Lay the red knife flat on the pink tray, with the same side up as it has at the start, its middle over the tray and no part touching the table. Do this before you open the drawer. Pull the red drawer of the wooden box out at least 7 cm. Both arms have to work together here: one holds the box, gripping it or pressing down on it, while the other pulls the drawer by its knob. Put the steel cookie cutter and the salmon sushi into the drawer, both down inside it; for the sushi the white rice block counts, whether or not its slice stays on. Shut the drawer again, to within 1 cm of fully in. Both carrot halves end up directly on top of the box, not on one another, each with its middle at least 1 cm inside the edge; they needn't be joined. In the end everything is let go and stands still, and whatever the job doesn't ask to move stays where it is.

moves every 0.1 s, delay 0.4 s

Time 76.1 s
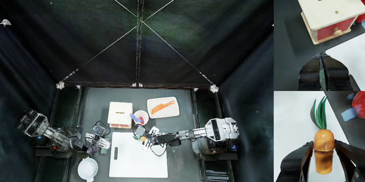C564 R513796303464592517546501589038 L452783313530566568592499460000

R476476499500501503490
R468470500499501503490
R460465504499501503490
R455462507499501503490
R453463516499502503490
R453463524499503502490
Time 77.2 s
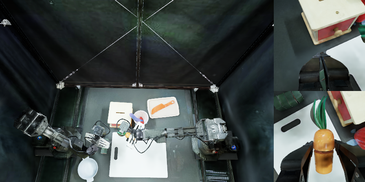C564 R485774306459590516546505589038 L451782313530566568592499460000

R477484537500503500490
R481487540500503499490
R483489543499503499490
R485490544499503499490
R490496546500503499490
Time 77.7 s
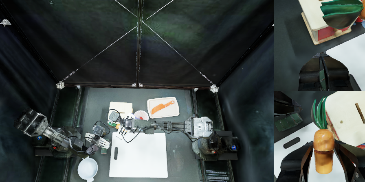C564 R473768318460590516547505588038 L451782313530566568592500460000

R494501544500503498490
R497503540500503498490
R502507531500503498490
R505508522500502499490
R506508516500502499490
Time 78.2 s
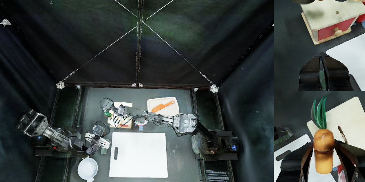C564 R467769335464592516549503587038 L451782313530566568592500460000

R506508513
R506505510500502499490
R506504509
R507503507500502499490
R507503506
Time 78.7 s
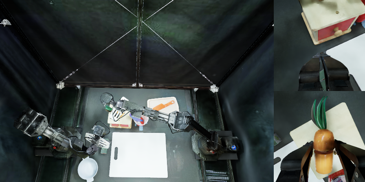C564 R467775342468593517550502586038 L451782313530566568592500460000

R506500506
R506498505500502500490
R507500505
R507499506
R506498506
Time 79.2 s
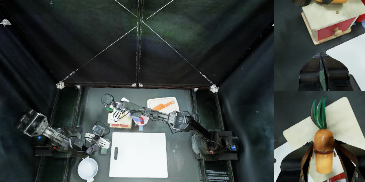C564 R468779343470594516551501586038 L451782313530566568592500460000

R506498506
R506498505
R506499506
R506499505
R506498505
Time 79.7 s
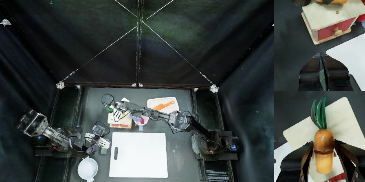C564 R468779343469594517551501586038 L451782313530566568592500460000

R506498506
R506498506
R506498505
R506498506
R506498505
R506498506
R504498503
R501498501
R502499501500502499525
R502499503500502499525
R502498502500501500521
R501494502500501501505
R501493502
R501493502
R501492502
R501484502
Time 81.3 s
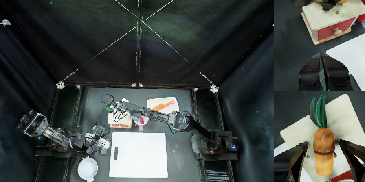C564 R469781343472594517551500586061 L451782313530566568592500460000

R501475501
R506464500
R510458499
R523453498
R534445497501501504500
R542447497501501504500
R543455498501501503500
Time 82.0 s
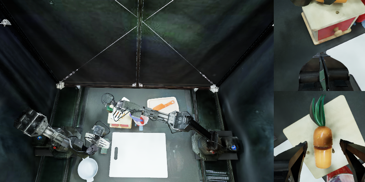C564 R471776342474595516552500585062 L451782313530566568592500460000

R538464500
R534470502
R522479503
R512485504
R507490504
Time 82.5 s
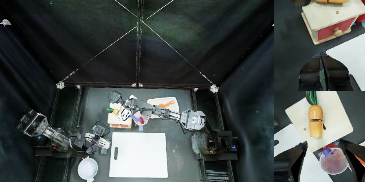C564 R484760339473595516551500586062 L451782313530566568592500460000

R506490504
R506489504
R505489505
R505489505
R504492504
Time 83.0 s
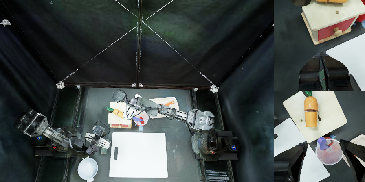C564 R489757339473595516552500586062 L451782313530566568592500460000

R503494503
R503494503
R503493503
R504494503
R503494503
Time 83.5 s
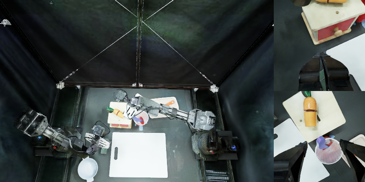C564 R489756339472595517552500585062 L451782313530566568592500460000

R503494503
R503494503
R503494503
R503494503
R503494503
R503494503
R503494503
R503495502
R502497502
R501498500
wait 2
L500501500500501501540
L500500499500501500540
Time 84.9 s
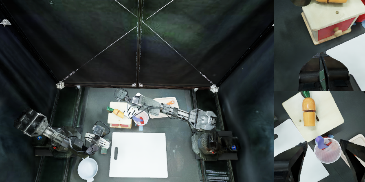C564 R490755340471594517552501585062 L451782313530566568592500460000

L500500499500501500540
L500500500500500500533
L500501500500500500519
L500500500500500500508
hold
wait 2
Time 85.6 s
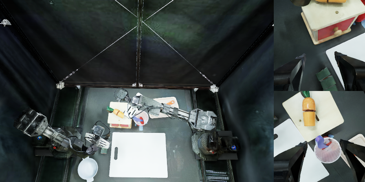C564 R490755340471594517552501585062 L451782313531567568591500459061

hold
hold
hold
hold
hold
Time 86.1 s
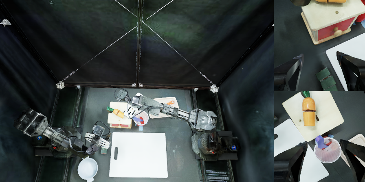C564 R490755340471594517552501585062 L451782313531567568591500459061

hold
hold
hold
hold
hold
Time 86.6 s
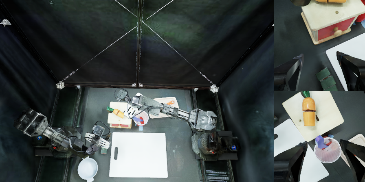C564 R490755340471594517552501585062 L451782313531567568591500459061

hold
hold
hold
hold
hold
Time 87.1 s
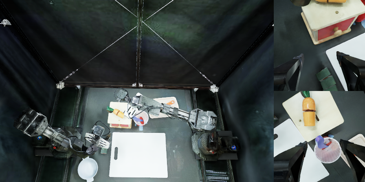C564 R490755340471594517552501585062 L451782313531567568591500459061

done
